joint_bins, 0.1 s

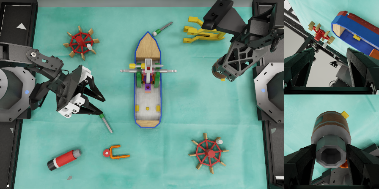R joints -14 -18 37 0 73 25, 57 -236 166, 0 -1 -100, 78 -62 0, 36. L joints 10 -13 58 -84 33 -112, -57 133 123, -44 -64 -63, 83 -1 -56, 43. Camera -133 2 687, 19 1 -98, 1 -100 -1

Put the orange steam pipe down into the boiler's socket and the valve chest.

132 133 124 128 128 118 86 107 130 126 106 105 142 176
